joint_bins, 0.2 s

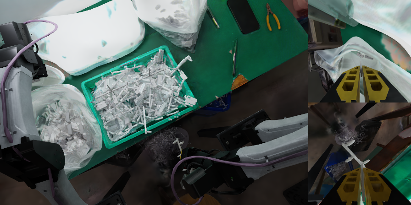R joints 92 77 36 -34 17 -50, 39 -66 30, 28 25 -93, 59 72 37, 4. L joints -12 143 136 -66 -31 6, 549 285 96, 35 46 -82, -13 -84 -53, 4. Camera 152 0 749, 15 -8 -99, -48 -88 0

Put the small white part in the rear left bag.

126 149 117 158 125 127 0 129 128 124 134 129 130 0
